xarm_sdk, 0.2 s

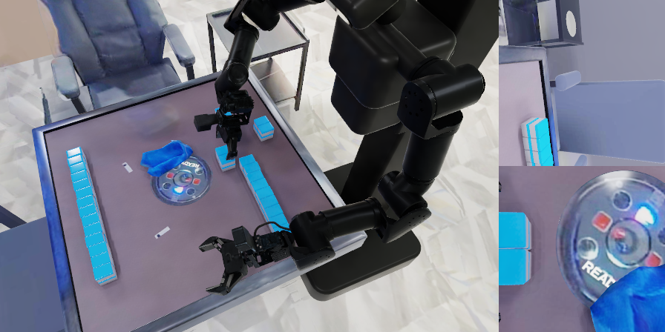R 351 -191 74, 26 0 -96, -2 -100 0, 99. L 571 233 181, 96 -15 -23, -16 -99 -2, 107. Camera 571 581 1116, -22 -53 -82, -92 38 0
right.set_servo_cartesian([351.3, -190.5, 74.1, -179.8, -15.2, -1.3])
right.set_gripper_position(787)
left.set_servo_cartesian([570.6, 233.1, 180.9, -174.2, -76.4, -14.9])
left.set_gripper_position(850)

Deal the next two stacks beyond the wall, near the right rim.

right.set_servo_cartesian([349.7, -188.2, 44.3, -179.8, -14.9, -1.3])
right.set_gripper_position(779)
